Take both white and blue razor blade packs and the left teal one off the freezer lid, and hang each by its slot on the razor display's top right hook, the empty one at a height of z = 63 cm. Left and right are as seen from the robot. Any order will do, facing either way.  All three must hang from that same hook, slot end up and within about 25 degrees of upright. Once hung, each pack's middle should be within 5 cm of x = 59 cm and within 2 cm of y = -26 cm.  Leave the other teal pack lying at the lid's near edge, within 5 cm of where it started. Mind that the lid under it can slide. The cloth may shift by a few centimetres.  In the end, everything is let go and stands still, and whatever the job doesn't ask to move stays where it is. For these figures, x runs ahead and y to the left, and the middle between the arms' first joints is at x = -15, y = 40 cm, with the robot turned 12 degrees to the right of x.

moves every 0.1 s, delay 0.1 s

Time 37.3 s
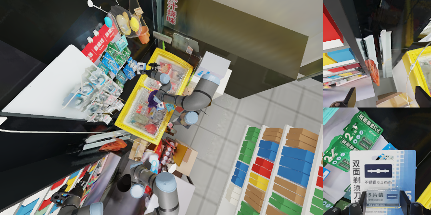C580 R446738383428549550569561540052 L365700162465589531561497579087

R474449542531487493490
R474449542532488493490
R474449541532489493490
R474448540532490492490
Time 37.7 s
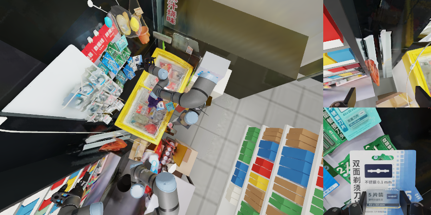C580 R440726393425539553566544561052 L365700162465589531561497579087

R473447538532491492490
R473447537532491492490
R474448533531493492490
R475450530530493493490
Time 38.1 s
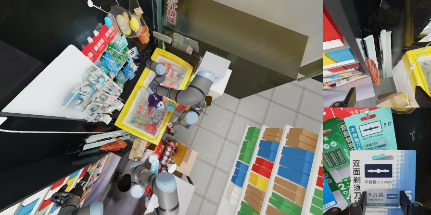C580 R433714402422529556562522575052 L365700162465589531561497579087

R479457524523495494490
R482463519516497496490
R487474513510498497490
R492484508505499498490
